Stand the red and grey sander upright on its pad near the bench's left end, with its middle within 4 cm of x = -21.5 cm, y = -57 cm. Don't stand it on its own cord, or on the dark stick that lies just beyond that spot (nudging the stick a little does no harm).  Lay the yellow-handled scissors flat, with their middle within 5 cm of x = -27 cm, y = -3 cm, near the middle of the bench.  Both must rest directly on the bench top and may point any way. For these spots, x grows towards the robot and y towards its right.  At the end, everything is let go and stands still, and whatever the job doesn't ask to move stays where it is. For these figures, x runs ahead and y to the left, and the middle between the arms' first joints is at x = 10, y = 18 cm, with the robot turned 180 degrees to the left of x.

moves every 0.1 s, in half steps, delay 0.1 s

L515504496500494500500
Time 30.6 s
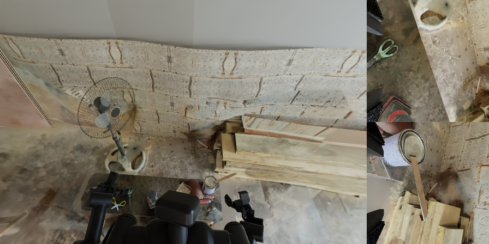C547 R586808364486557581598498519083e565760235 L389807376525583550589500455083e390752266

L529508493500486500500
L554514486500478498500
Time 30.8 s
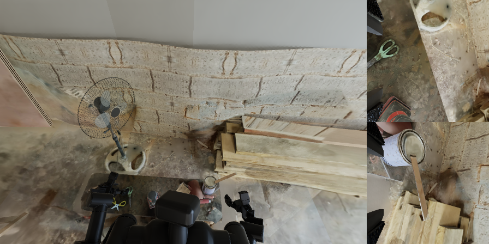C547 R586808364486557581598498519083e565760235 L390808376523583551591500459083e391754266

L566516485502472498500
L578518483502470498500
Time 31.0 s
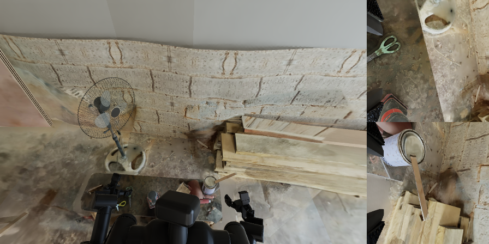C547 R586808364486557581598498519083e565760235 L395809374518583553594501467083e397757265

L578518483500470498500
L557510490500480498500
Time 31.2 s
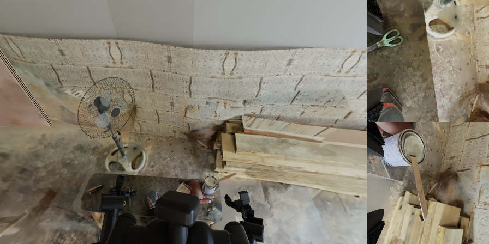C547 R586808364486557581598498519083e565760235 L402812372511583555598501478083e406762263

L555508492502480498500
L560512487502472500500
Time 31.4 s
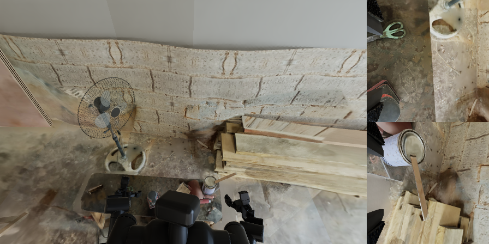C547 R586808364486557581598498519083e565760235 L407813371507583556599501486083e415765263

L560514487500480496500
L558512488500480496500
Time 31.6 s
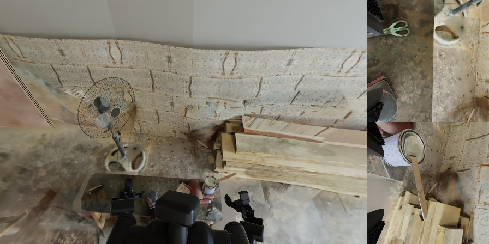C547 R586808364486557581598498519083e565760235 L413814369502583556600501495083e424767262

L556514486502472500500
L562512489500480496500
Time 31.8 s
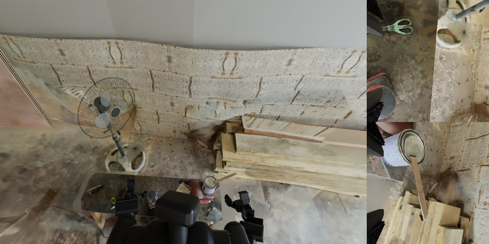C547 R586808364486557581598498519083e565760235 L417815368497582557600501503083e430768261

L556512482500478498500
L559516480500474498500
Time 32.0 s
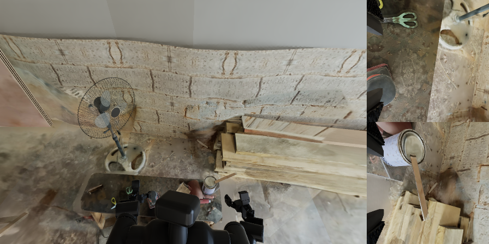C547 R586808364486557581598498519083e565760235 L422816368493582557599501510083e434768258

L553518480500478498500
L551520479498480498500e497492473
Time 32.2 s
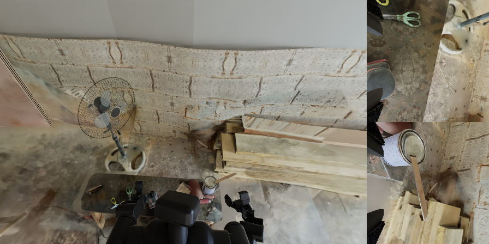C547 R586808364486557581598498519083e565760235 L427817366488581557598501519083e434767256

L546518483498482498500
L542516485498486498500
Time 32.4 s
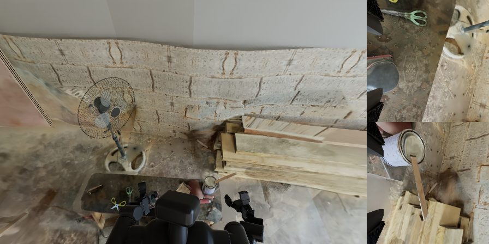C547 R586808364486557581598498519083e565760235 L431819365484581556596501526083e434766253

L536512488498488498500
L525508493498492498500
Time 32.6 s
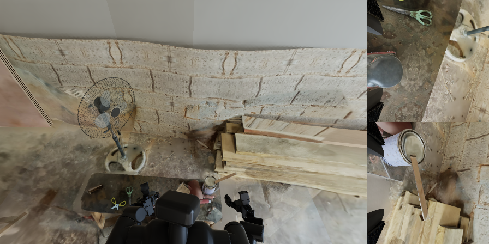C547 R586808364486557581598498519083e565760235 L434820364481582555595501531083e435766252

L521508494500494498500
L517506494500494500500e480498496
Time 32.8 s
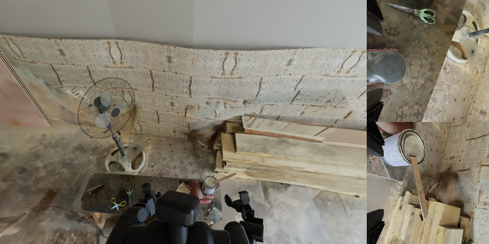C547 R586808364486557581598498519083e565760235 L437820363480582554594500534083e435766252

L517508492e474498497
L513506495500498500500
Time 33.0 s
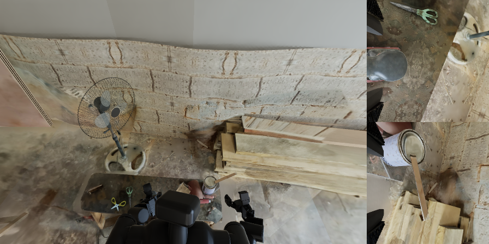C547 R586808364486557581598498519083e565760235 L438821363479582554593500536083e434766251

L513506495500496500500
L511506495500494500500e480498502
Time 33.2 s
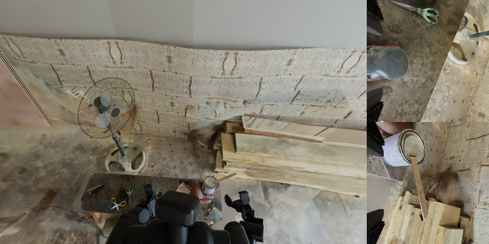C547 R586808364486557581598498519083e565760235 L439821362479582554593500537083e432765251

L513506495e469500505
L509506495498498500500
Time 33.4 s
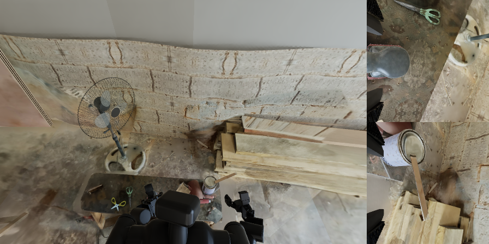C547 R586808364486557581598498519083e565760235 L440821362477582553592500539083e431765251

L506502497
Le487500505
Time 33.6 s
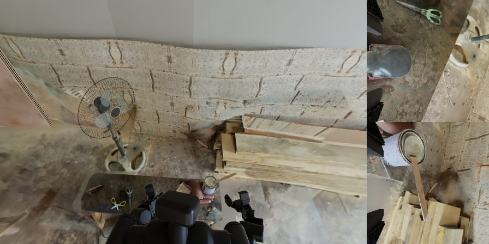C547 R586808364486557581598498519083e565760235 L441822362477582553592500540083e429765251

Le486500502
hold
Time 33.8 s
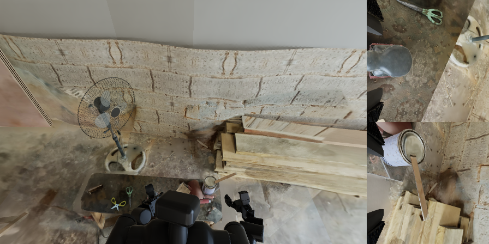C547 R586808364486557581598498519083e565760235 L441822361477582552592500540083e429765252

hold
hold
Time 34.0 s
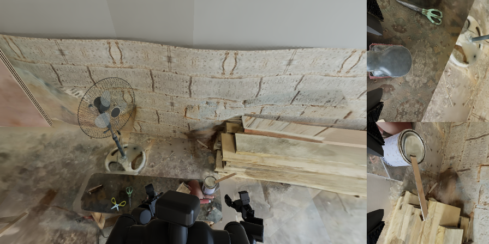C547 R586808364486557581598498519083e565760235 L441822361477582552592500540083e428765252

L495520509
L492540519
L485552526e462504530
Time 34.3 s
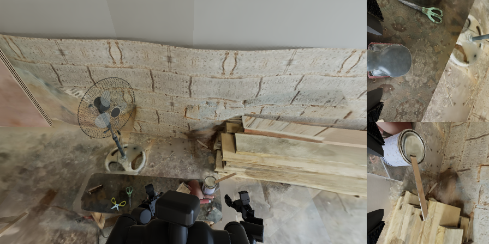C547 R586808364486557581598498519083e565760235 L441824363477582552592500540083e427766253

L487550527e454502535
L487544523
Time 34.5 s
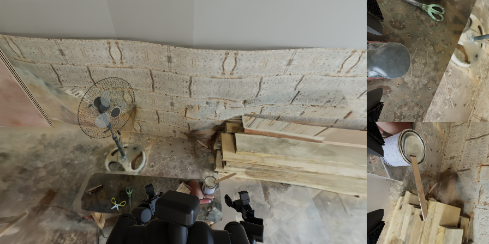C547 R586808364486557581598498519083e565760235 L439829365477582552591500541083e425766256

L494536517
L495520511e474498519
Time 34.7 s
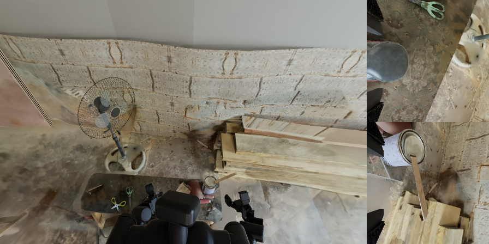C547 R586808364486557581598498519083e565760235 L438834367477582552592500540083e422766258

L495516509e468496519
L497516510
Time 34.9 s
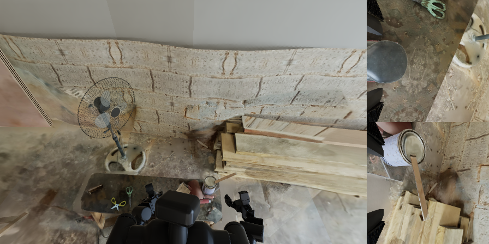C547 R586808364486557581598498519083e565760235 L438836368477582552591500541083e420766260

L499518508
L497514508
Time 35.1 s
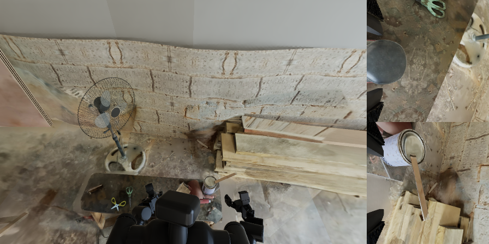C547 R586808364486557581598498519083e565760235 L438837369477582552592500540083e418766262

L495510508e480498514
L497510508e476496515
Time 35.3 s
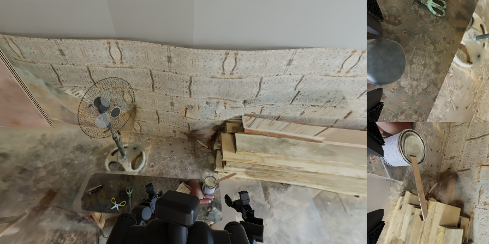C547 R586808364486557581598498519083e565760235 L437839370477582552592500540083e417766263

L497510506
L500510504
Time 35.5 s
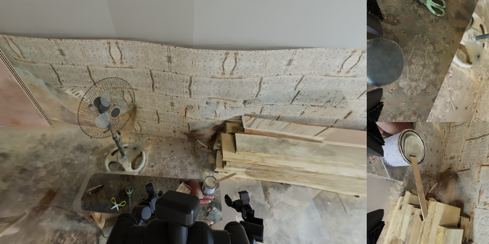C547 R586808364486557581598498519083e565760235 L437840371477582552592500540083e415766264

L498508504
L498504504502502500460
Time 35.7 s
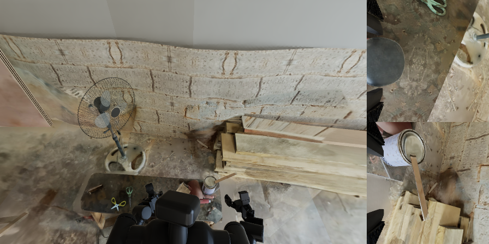C547 R586808364486557581598498519083e565760235 L437841371477582552592500540083e415766264

L500500502502502500460
L498500500500500502460
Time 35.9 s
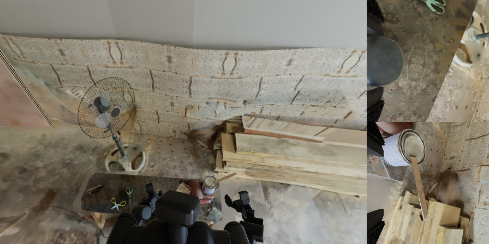C547 R586808364486557581598498519083e565760235 L437841371478582553592500540075e415766265

L500502498498500500460
L500502500500500500460
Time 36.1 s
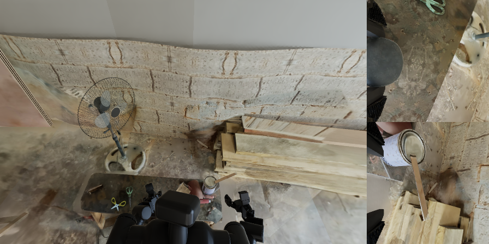C547 R586808364486557581598498519083e565760235 L437841371477582553592500540071e415766265

L500502500500500500460
hold
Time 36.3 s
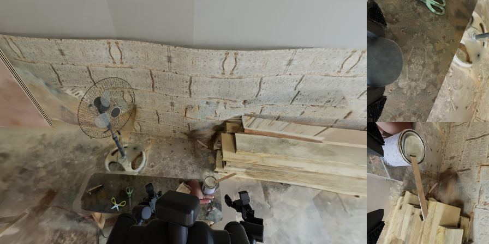C547 R586808364486557581598498519083e565760235 L437841371477582553592500540071e415766265

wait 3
L494478499
L488456499
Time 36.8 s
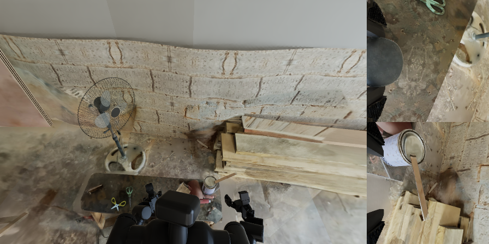C547 R586808364486557581598498519083e565760235 L437841371478582552592500539071e415766265

L457434503502498500490
L430418514506496501490
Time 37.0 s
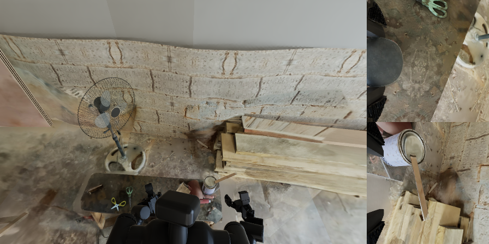C547 R586808364486557581598498519083e565760235 L435838369478584550592501539071e413765264

L412442514506494503490
L414470511504494502490
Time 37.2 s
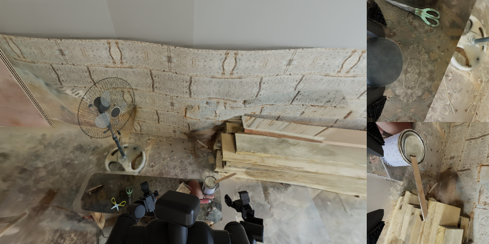C547 R586808364486557581598498519083e565760235 L428832370477583551591501540071e409763263

L423486505502494500490
L447486508
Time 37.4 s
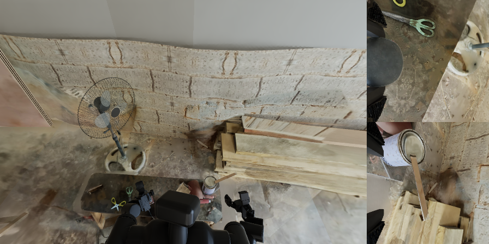C547 R586808364486557581598498519083e565760235 L420830369476583550591501542071e405761262

L443488510
L437490509504496500490
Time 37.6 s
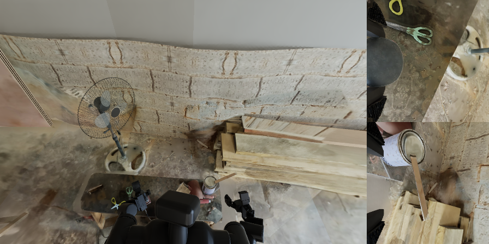C547 R586808364486557581598498519083e565760235 L415830370476583550590501543071e403760261

L417488507504494502490
L441486507504496502490
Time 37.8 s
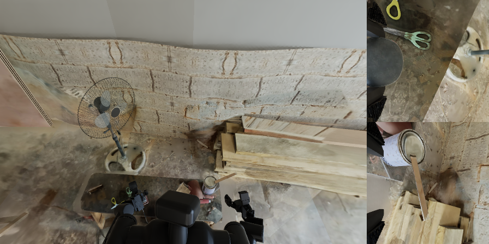C547 R586808364486557581598498519083e565760235 L409831369475583550590501544071e401759260

L443486508504496500490
L437490509
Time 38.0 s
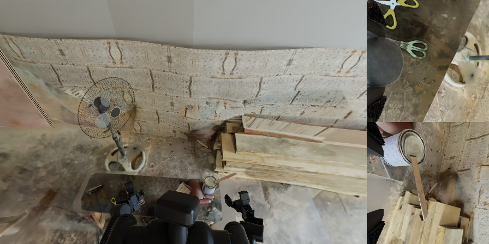C547 R586808364486557581598498519083e565760235 L404830369474583550589501545071e398757260

L415488509504494502490e482488496
L439486509504494502490e492494497
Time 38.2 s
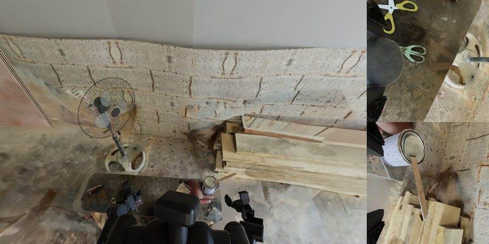C547 R586808364486557581598498519083e565760235 L397831369475583549589500546071e396756259

L443486508504494502490
L437488507
